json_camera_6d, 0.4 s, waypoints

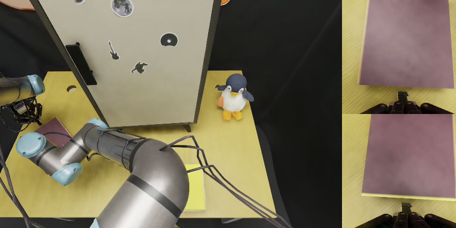R -458 218 873, -13 42 90, 67 -63 39, 0. L -649 42 987, 15 63 76, -67 63 -39, 0. Camera 902, -1 -53 -85
{"right": {"position": [-0.458, 0.218, 0.873], "rotation": [-0.733, -0.651, 0.197, 0.668, -0.633, 0.391], "gripper": 0.000}, "left": {"position": [-0.649, 0.042, 0.987], "rotation": [0.724, 0.450, -0.523, -0.673, 0.629, -0.389], "gripper": 0.000}}

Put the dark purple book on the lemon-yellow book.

{"right": {"position": [-0.458, 0.224, 0.882], "rotation": [-0.732, -0.652, 0.197, 0.669, -0.632, 0.391], "gripper": 0.000}, "left": {"position": [-0.648, 0.049, 0.996], "rotation": [0.724, 0.447, -0.525, -0.672, 0.628, -0.391], "gripper": 0.000}}
